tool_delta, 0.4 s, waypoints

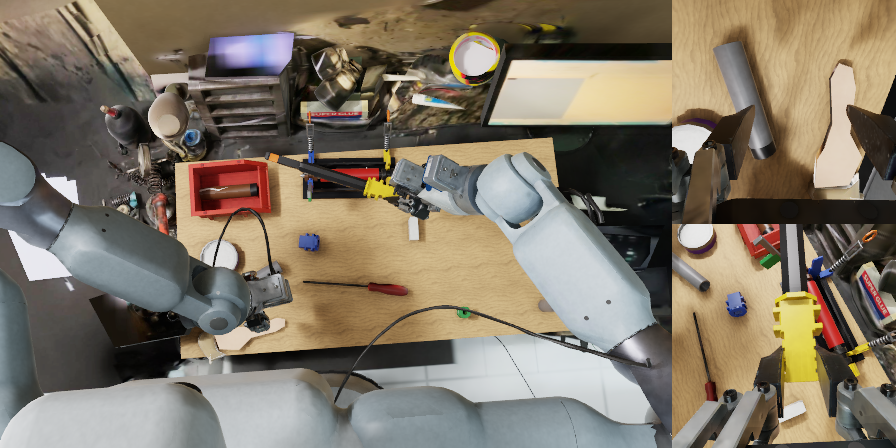R 99 1094 231, -50 85 16, 31 1 95, 23. L -141 1227 40, 11 99 3, 27 0 -96, 68. Camera 1460, 0 99 16, 100 0 0

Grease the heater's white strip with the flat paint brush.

R500500500500500500477 L448545502500493501501
